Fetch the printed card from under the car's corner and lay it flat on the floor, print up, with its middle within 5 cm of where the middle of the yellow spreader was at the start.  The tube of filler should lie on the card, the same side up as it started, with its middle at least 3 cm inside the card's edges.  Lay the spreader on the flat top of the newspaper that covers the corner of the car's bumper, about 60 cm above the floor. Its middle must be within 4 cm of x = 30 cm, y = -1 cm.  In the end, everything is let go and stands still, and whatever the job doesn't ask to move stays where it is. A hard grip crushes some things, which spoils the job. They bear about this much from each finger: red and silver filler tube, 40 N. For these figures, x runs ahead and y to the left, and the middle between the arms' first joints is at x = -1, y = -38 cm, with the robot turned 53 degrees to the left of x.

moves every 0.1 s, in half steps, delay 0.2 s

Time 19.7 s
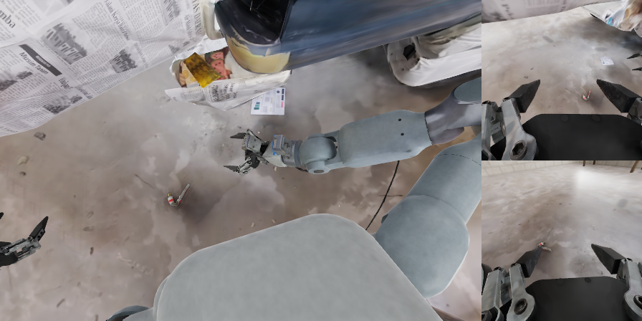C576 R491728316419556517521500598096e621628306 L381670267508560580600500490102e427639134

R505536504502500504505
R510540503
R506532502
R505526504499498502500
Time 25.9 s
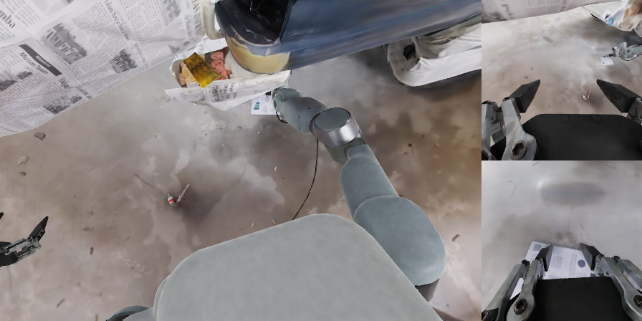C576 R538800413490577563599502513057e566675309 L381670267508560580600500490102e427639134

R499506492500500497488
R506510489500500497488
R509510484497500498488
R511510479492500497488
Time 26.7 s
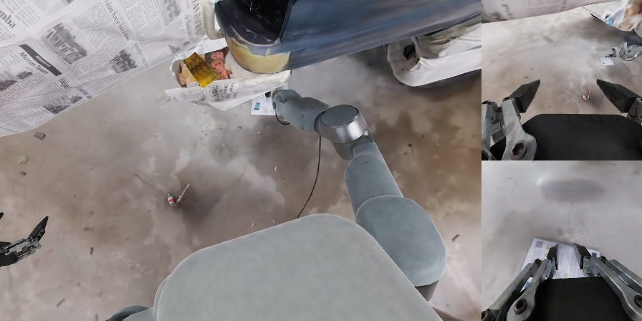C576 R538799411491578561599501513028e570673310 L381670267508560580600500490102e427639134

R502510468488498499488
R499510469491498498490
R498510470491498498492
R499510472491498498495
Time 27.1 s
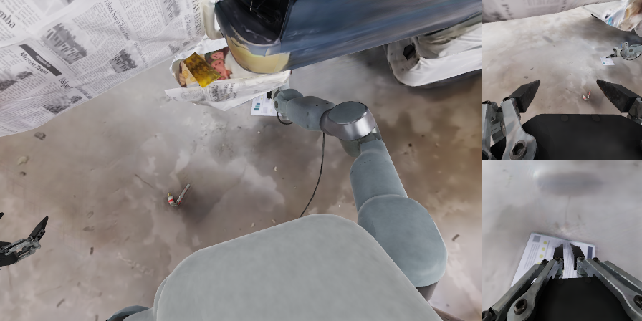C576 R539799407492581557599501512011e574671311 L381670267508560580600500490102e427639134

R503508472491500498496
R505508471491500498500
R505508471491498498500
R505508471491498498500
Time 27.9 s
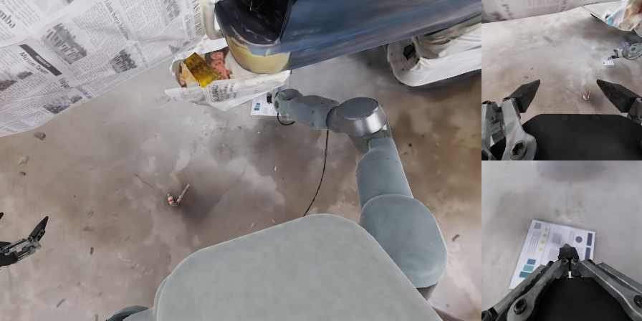C576 R539800400493586550599501512000e579667313 L381670267508560580600500490102e427639134

R501466496498500499540
R494446501500500500540
R496460505502498501540
R493484502500498503540
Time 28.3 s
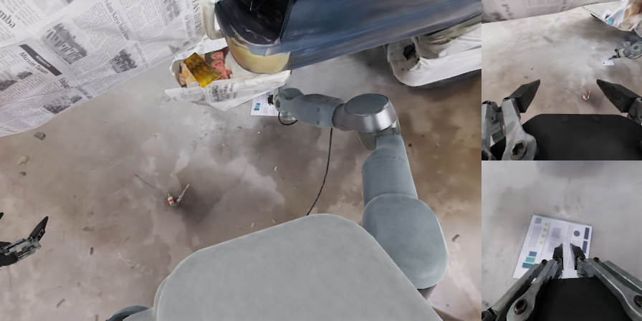C576 R540796397494588547599500512025e583664314 L381670267508560580600500490102e427639134

R496498499499500502540
R499498502500500500540
R500498503500500500527
R500498503500500500513
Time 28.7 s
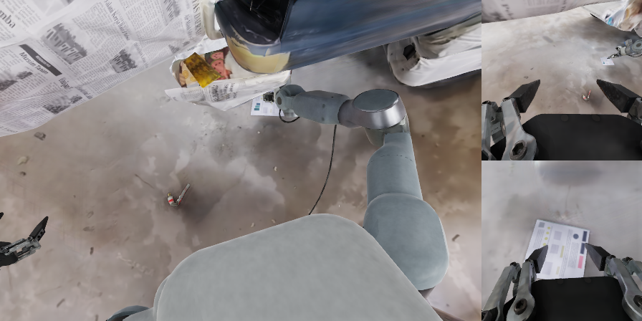C576 R540793398493588547599501513088e586661315 L381670267508560580600500490102e427639134

hold
hold
hold
hold
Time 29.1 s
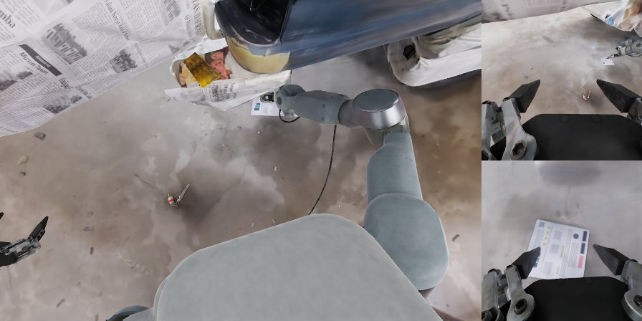C576 R540793398493588547599501513101e585662314 L381670267508560580600500490102e427639134

hold
R491498511504496501500e494506498
R468496536510488503500e480522493
R446500554516482505500e464542485
R443510552516480505500e454554478
R462522534513480503500e453554472
R485532513507486500500e462546474
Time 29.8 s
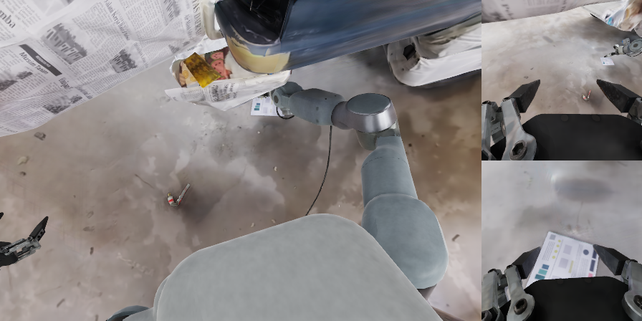C576 R531791406485583554597501525101e581666313 L381670267508560580600500490102e427639134

R503532500503492500500e475532481
R505518496e489516489
R507506498
hold
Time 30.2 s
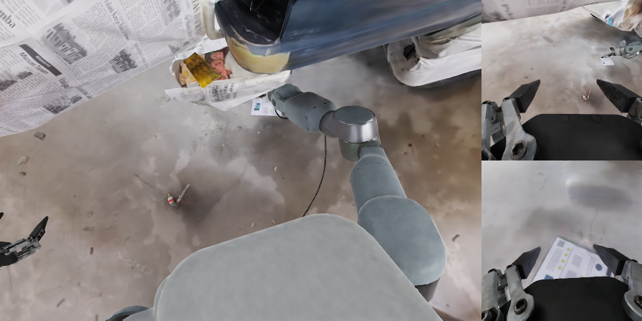C576 R527795409479580556594500535101e574674309 L381670267508560580600500490102e427639134

R501504496
R501504496
R501504496
hold
hold
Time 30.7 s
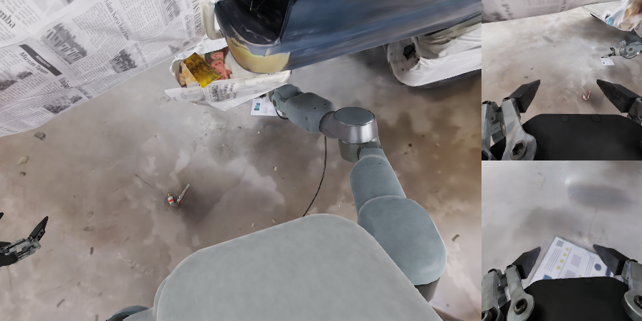C576 R527796409479580556594501535101e574674308 L381670267508560580600500490102e427639134

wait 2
R502506501
R502510501
R503514500
R501514498
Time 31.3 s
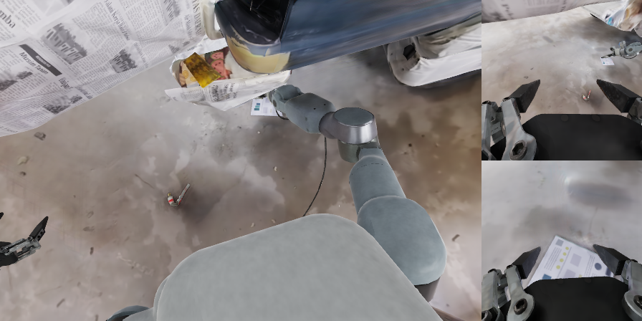C576 R527797409479580556594501534101e574675308 L381670267508560580600500490102e427639134

R503514500
R503514500
R503514500
R503514500
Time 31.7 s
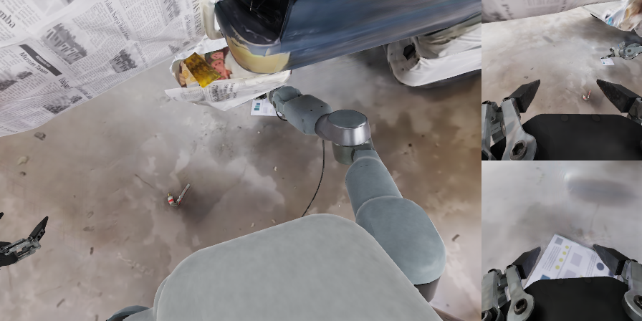C576 R527799409479580556594501534101e570677307 L381670267508560580600500490102e427639134

R503512500
R503508500
R503506500
R500506500
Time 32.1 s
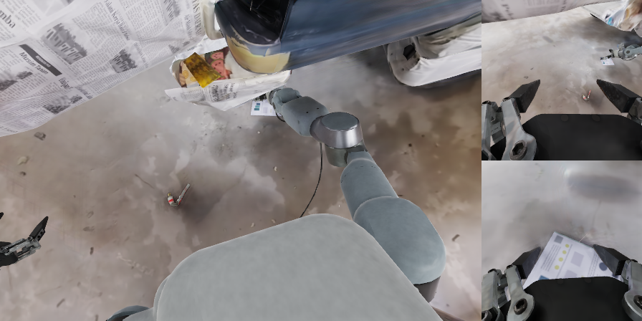C576 R528801409479580556594501534101e566678306 L381670267508560580600500490102e427639134

R500506500
R498506499
R500508497
R500500500
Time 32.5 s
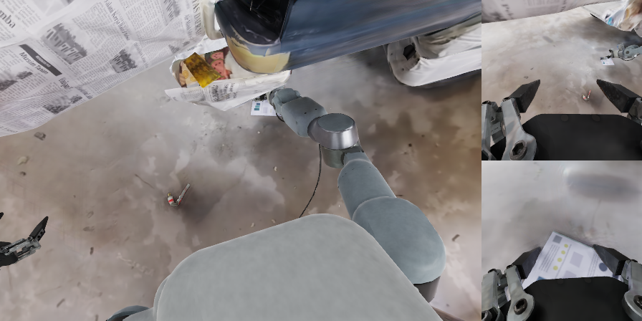C576 R528802409479580557594501534101e564678306 L381670267508560580600500490102e427639134

R500500500
hold
R500498500
hold
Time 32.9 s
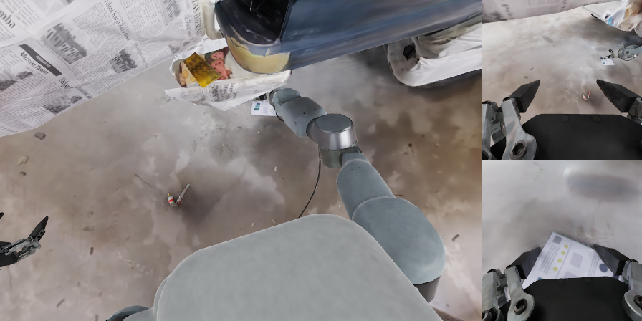C576 R528802410479580557594501534101e563679306 L381670267508560580600500490102e427639134

R499502494
R502506491
R503504480498500499500
R504504468497500498500
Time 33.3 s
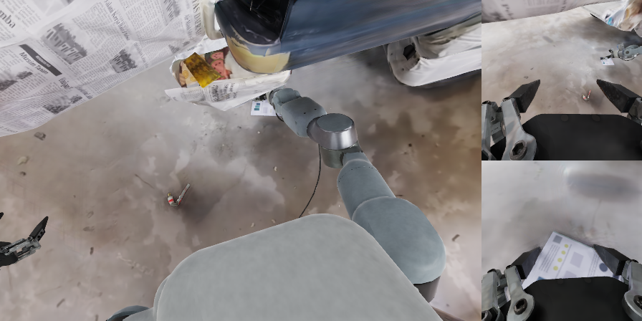C576 R528802409479580556594500534101e565678306 L381670267508560580600500490102e427639134

R500506464491500498500
R492506464487500497500
R492506464485500496500
R491506463487498497500
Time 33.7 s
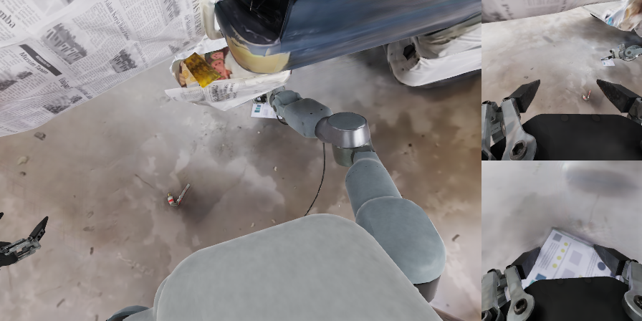C576 R529802405481582554594499534102e571677307 L381670267508560580600500490102e427639134

R491506463487500497500
R492506464487500497500
R492506464487498497500
R495506464487498497500
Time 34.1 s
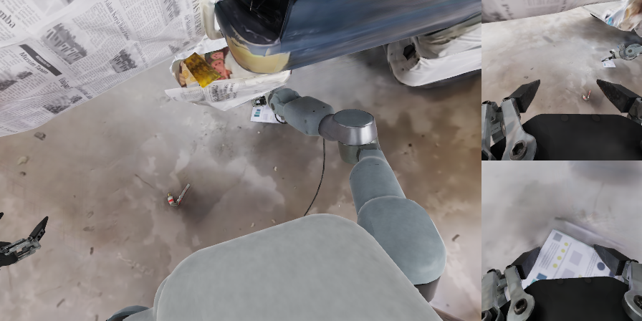C576 R529802400484587547594499533102e575675308 L381670267508560580600500490102e427639134

R495506464490500497500
R495504464491500498500
R494504462
R495504461
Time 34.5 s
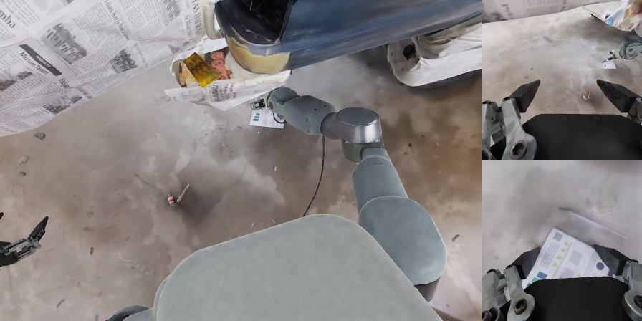C576 R528803394486590541594500534102e577674308 L381670267508560580600500490102e427639134

R495506461
R495504461
R493504460
R493504460
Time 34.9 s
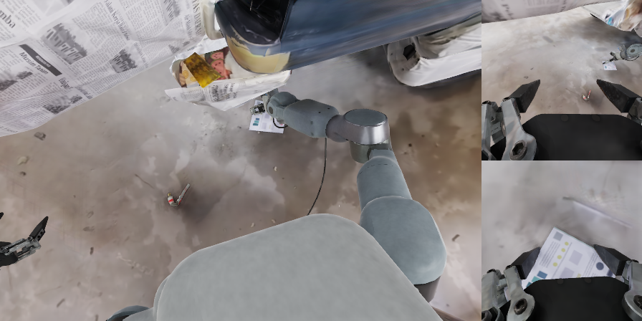C576 R528803389486590540594500534102e581674307 L381670267508560580600500490102e427639134

R493504460
R495504461
R495504461
R496506459
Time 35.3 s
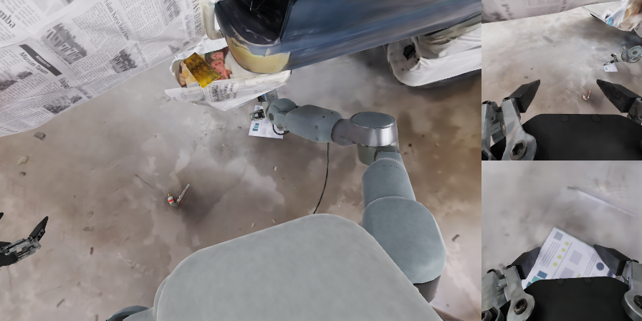C576 R527803383486590540594500534102e586674306 L381670267508560580600500490102e427639134

R496504459
R496504459
R496504459
R496504459
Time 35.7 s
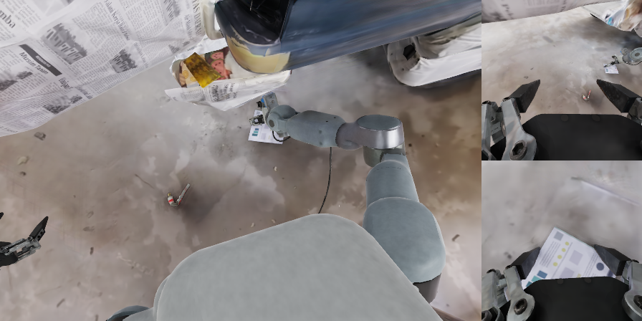C576 R527803377486590540594500534102e590674304 L381670267508560580600500490102e427639134

R498504460
R496504459
R496504459
R496504459500500500500
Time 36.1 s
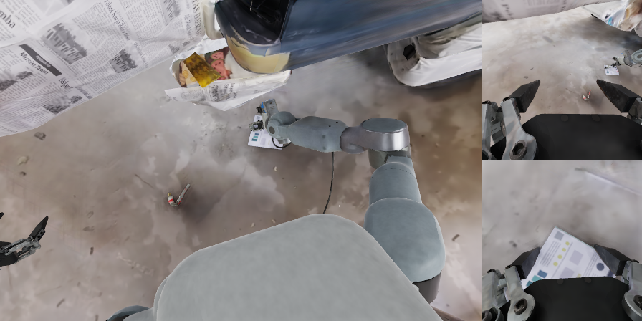C576 R527803370486590540594500534102e593674302 L381670267508560580600500490102e427639134

R498504460
R498504460502498501500
R499504462
R500504460
